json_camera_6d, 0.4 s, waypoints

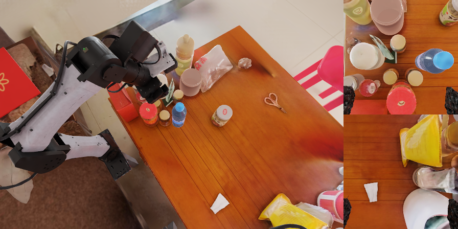R 262 313 416, 39 6 92, 54 79 -28, 94. L -44 -98 580, 40 4 91, 53 80 -27, 87. Camera 796, 0 -33 -94
{"right": {"position": [0.262, 0.313, 0.416], "rotation": [0.744, -0.607, -0.279, 0.540, 0.792, -0.284], "gripper": 0.094}, "left": {"position": [-0.044, -0.098, 0.580], "rotation": [0.747, -0.592, -0.303, 0.528, 0.805, -0.272], "gripper": 0.087}}

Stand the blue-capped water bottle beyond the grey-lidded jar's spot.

{"right": {"position": [0.262, 0.313, 0.416], "rotation": [0.744, -0.607, -0.279, 0.540, 0.792, -0.284], "gripper": 0.094}, "left": {"position": [-0.004, -0.049, 0.589], "rotation": [0.648, -0.448, -0.616, 0.320, 0.894, -0.314], "gripper": 0.065}}
